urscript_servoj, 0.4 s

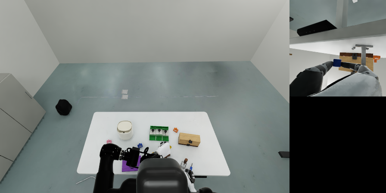R joints -55 -25 69 117 105 6 -28, 215 -285 6, 70 -52 -50, 56 83 -7, 13, tips -25 138 199, -32 170 213, -39 127 163, -60 130 156, -81 134 150. L joints -79 4 -3 -102 121 -42 31, 337 -87 94, 33 11 -94, 28 -96 -2, 31, tips 28 113 189, 30 180 200, 37 127 148, 58 132 141, 79 136 135. Camera -72 22 1126, 69 1 -73, -2 -100 -3
servoj([-0.9674, -0.4360, 1.2040, 2.0349, 1.8246, 0.0963, -0.4802]) # right
rq_move(219) # right
set_thumb([-0.025, 0.138, 0.199]) # right
set_index([-0.032, 0.170, 0.213]) # right
set_middle([-0.039, 0.127, 0.163]) # right
set_ring([-0.060, 0.130, 0.156]) # right
set_little([-0.081, 0.134, 0.150]) # right
servoj([-1.3717, 0.0618, -0.0454, -1.7874, 2.1124, -0.7257, 0.5470]) # left
rq_move(169) # left
set_thumb([0.028, 0.113, 0.189]) # left
set_index([0.030, 0.180, 0.200]) # left
set_middle([0.037, 0.127, 0.148]) # left
set_ring([0.058, 0.132, 0.141]) # left
set_little([0.079, 0.136, 0.135]) # left

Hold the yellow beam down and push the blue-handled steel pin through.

rq_move(255) # right
servoj([-1.3696, 0.0496, -0.0525, -1.7644, 2.1109, -0.7214, 0.5480]) # left
rq_move(174) # left
